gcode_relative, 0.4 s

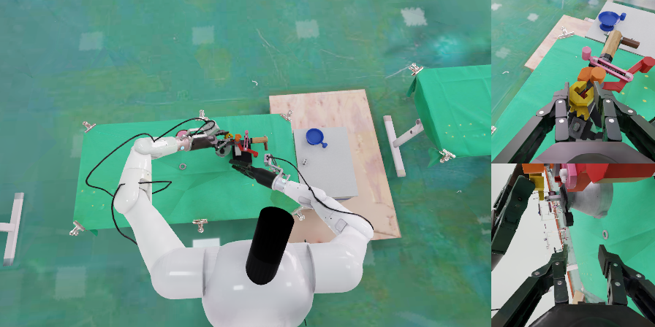R 439 75 203, 50 81 -32, -24 -23 -94, 42. L 558 91 259, 37 -71 -60, -88 -47 1, 33. Camera 55 30 1415, 30 -1 -95, -3 -100 0

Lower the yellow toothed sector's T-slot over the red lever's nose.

T1 G91 G1 X-0.7 Y0.2 Z-1.1 A0.0 B0.0 C0.0 S41.5
T2 G91 G1 X1.9 Y-0.5 Z-9.0 A-0.6 B-0.1 C0.0 S0.0
